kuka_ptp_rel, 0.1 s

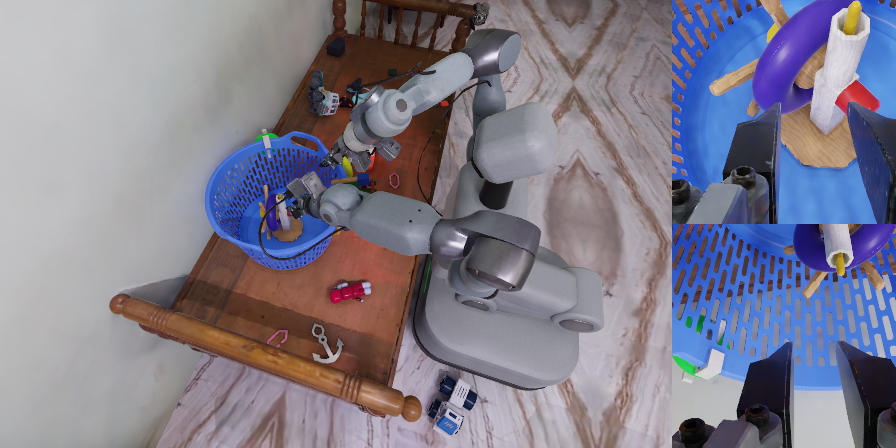R joints -83 -83 92 84 32 19 -78, 475 39 439, 57 -8 -82, 14 99 0, 18. L joints 71 71 -42 -110 -153 22 5, 552 133 316, 63 -29 -72, -41 -91 0, 26. Camera 241 638 1180, 16 -49 -86, -95 -31 0

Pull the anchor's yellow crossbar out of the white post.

R: PTP_REL {A1 -0.13, A2 0.10, A3 -0.13, A4 -0.51, A5 -0.12, A6 0.49, A7 -0.11}
R: GRIP(17.9)
L: PTP_REL {A1 0.66, A2 0.26, A3 -0.38, A4 0.42, A5 -0.15, A6 -0.18, A7 -0.08}
L: GRIP(26.0)
